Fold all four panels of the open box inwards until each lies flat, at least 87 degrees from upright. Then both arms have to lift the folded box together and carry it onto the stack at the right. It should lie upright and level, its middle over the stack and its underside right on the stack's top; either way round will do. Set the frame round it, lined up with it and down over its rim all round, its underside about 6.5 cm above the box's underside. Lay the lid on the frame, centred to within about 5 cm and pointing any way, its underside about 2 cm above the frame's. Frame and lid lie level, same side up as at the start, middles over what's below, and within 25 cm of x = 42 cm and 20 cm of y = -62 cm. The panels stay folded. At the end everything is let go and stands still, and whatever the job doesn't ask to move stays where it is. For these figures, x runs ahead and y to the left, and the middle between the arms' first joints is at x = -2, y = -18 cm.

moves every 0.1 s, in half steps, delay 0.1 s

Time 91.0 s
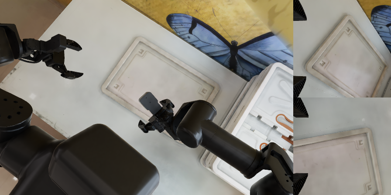C579 R498752279470591527568500573105e577662219 L432742331561579506511499401104e358623289

R476538512500484500500
R486532512502486499500
R485524510500488500500
R491520509499492498500
R493514507502494499500
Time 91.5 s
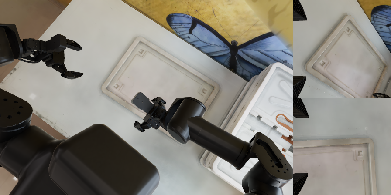C579 R494759281468592524560501580105e573663224 L432742331561579506511499401104e358623289

R495512506502494499500
R496510505
R497508507500496500500
R497508507500494500500
R497510507
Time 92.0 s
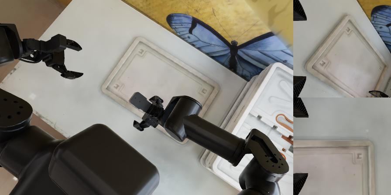C579 R492762282466592522557501582105e572664226 L432742331561579506511499401104e358623289

R497508507502496499500e496506501
R498506504
hold
hold
hold
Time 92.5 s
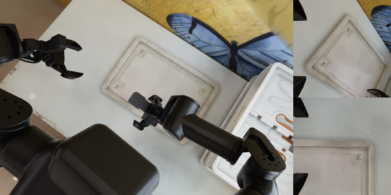C579 R492763283467592522555500583105e570665227 L432742331561579506511499401104e358623289

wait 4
R499516496499500498482
R500534493498500497482
R498556487495502496460
R496570483494502495463
R497552485497500495475
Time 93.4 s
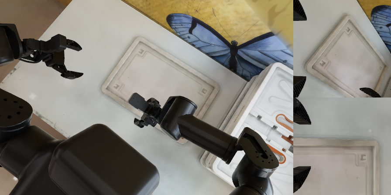C579 R492772282470593521556500583069e567668227 L432742331561579506511499401104e358623289

R497548490499500498489
R500556497
R500556493
R500546493e479528488
R499530496e485522489
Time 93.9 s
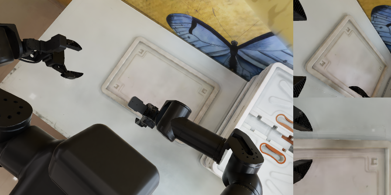C579 R492785281471593521555499583058e562673227 L432742331561579506511499401104e358623289

R497520495
R498508501498500501460
R500502500500500500460
R500500500500500500460
R499500498500500500469
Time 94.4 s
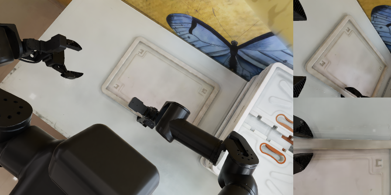C579 R492787281470593520556500583027e560675226 L432742331561579506511499401104e358623289

R500500497500500500474
R499500498500500500474
R499500498500500500474
R499494498
R499486498
R501468502
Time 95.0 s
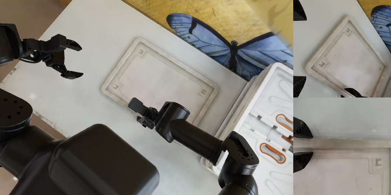C579 R491786279470593519556501583027e561675226 L432742331561579506511499401104e358623289

R504452509
R503436515
R502426516
R502438516
R503452518e510494493
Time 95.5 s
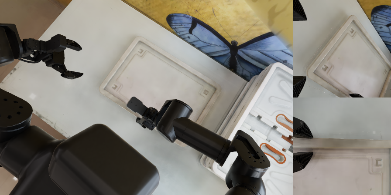C579 R491773279470594519556501583027e565671226 L432742331561579506511499401104e358623289

R504474512e504502492
R500488510
R499496506
R500496507
R502496506
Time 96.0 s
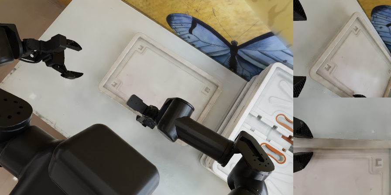C579 R491770280470593520556500583027e566671225 L432742331561579506511499401104e358623289

R501498504
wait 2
R500488503
R498476501
R495450503
R495432506500504500490
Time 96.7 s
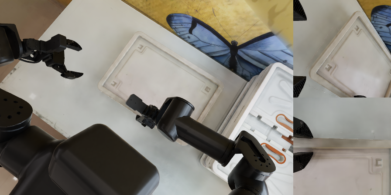C579 R491765279471594519556501583027e567670225 L432742331561579506511499401104e358623289

R491412511
R487400509503504500490
R488400511
R486404512502504503490
R486418508
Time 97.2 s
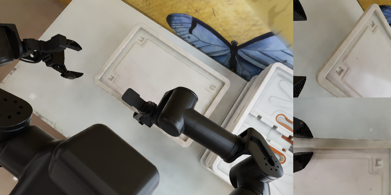C579 R489742280472594520559501580027e568666228 L432742331561579506511499401104e358623289

R490426510503504500490
R489432505e502468530
R489436505e512448534
R501440512502502499490
R499442508
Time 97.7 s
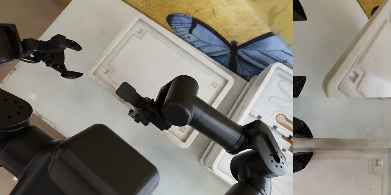C579 R486725280471593521561501579027e568659234 L432742331561579506511499401104e358623289

R497440507502504499490
R497438507502506499490e518422529
R502438503502508499490e522416524
R512436499502508496490
R520448493500514497490
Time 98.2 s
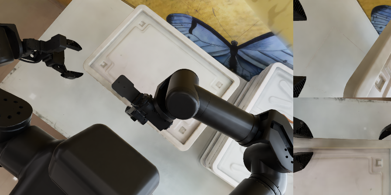C579 R486707280473593524567501574027e573645237 L432742331561579506511499401104e358623289

R526458489500522497490
R539476482500528497490
R544488476500532500490
R550496474500534500490
R553496475500534500490
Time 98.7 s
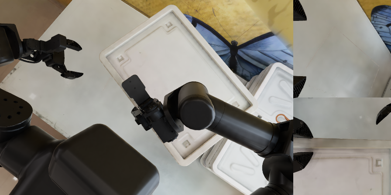C579 R495702277480593531584499555027e580640230 L432742331561579506511499401104e358623289

R555496473497534500490
R556496475497534500490
R560496477498534501490
R563496478498534501490e531480429
R566494483500534500490e528474429
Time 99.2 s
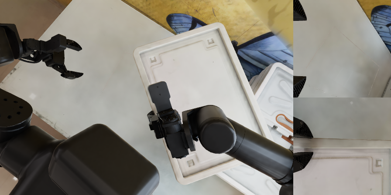C579 R510701272490593535597500526027e588639213 L432742331561579506511499401104e358623289

R572494483500534500490
R574496487500534500490
R574498490500532500490
R544500493498520501490
R546500499498518501490e506480467
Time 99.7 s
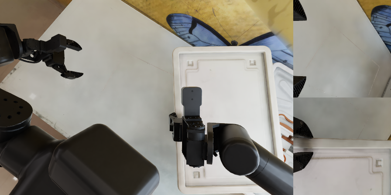C579 R527699269500593536600500499027e593635197 L432742331561579506511499401104e358623289

R561502503500524500490e505478459
R557502504499520498490
R551504506499518498490
R563504509500522500490
R557504508500520500490
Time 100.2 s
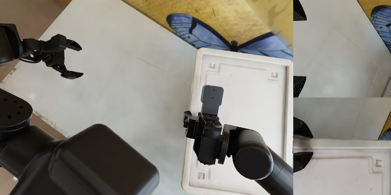C579 R541700271507593535598500481027e594632189 L432742331561579506511499401104e358623289

R556504507500518500490
R565506508500520500490
R562504508500520500490
R559504507498520501490
R567506509498520501490
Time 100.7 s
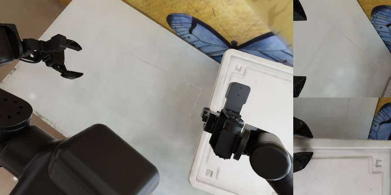C579 R556701272513593533594500465027e593631183 L432742331561579506511499401104e358623289

R563504509500518500490
R563504506500518500490
R568506506501520502490
R565506505502518499490
R563510502500514500490
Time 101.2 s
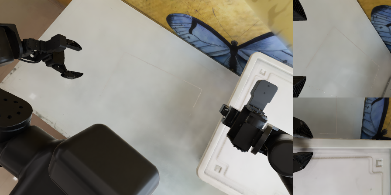C579 R572703274518593531587500450027e593630179 L432742331561579506511499401104e358623289

R566516500500514500490
R559516497500512500490
R547526494498506501490
R546532492
R533526491
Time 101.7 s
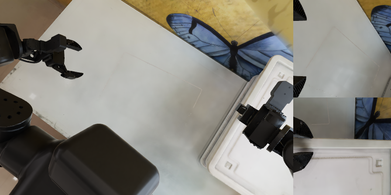C579 R586707274520593530583500444027e593630177 L432742331561579506511499401104e358623289

R521526492
R514530495
R513530494
R507526495
R502522496
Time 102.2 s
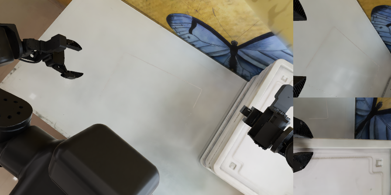C579 R590713274521593530583500444027e593631177 L432742331561579506511499401104e358623289

R498520497
R499516498
R499514498
R499514498
R499514498
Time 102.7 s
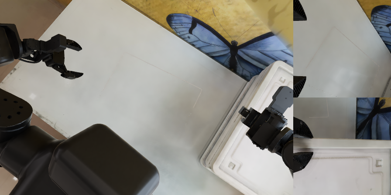C579 R590717274520593530583500444027e593632177 L432742331561579506511499401104e358623289

R499512498
R499510498
R497508500
R496506498
R496506498
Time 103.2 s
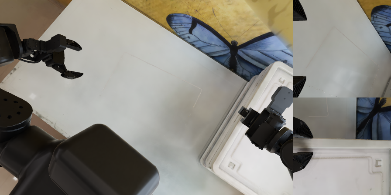C579 R591718274521593530583500444027e593633177 L432742331561579506511499401104e358623289

R496506498
R496506498
R496506498
R498504497
R498504497
R498504497
R498504497
R498504497
R498504497
R498504497
R498504497
R498504497
R498504497498500501518
R498504497498500501518
R499502498500500500515
R503500498500502500507
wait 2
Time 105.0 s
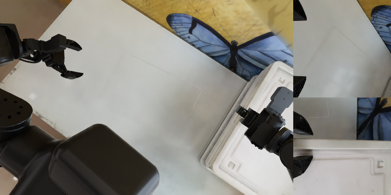C579 R590718274520593530583500444043e593633177 L432742331561579506511499401104e358623289

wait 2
R501490502
R501482502
R501462504
R500444507
R487434506508498494510
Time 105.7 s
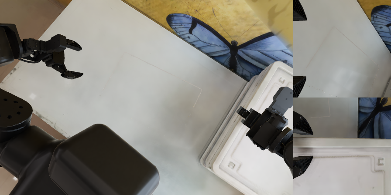C579 R590713272520594528582500443043e592632175 L432742331561579506511499401104e358623289

R473434504513498491510
R447438498521498488531
R430440495527498486526
R421448490527496486540
R423452488526496484530
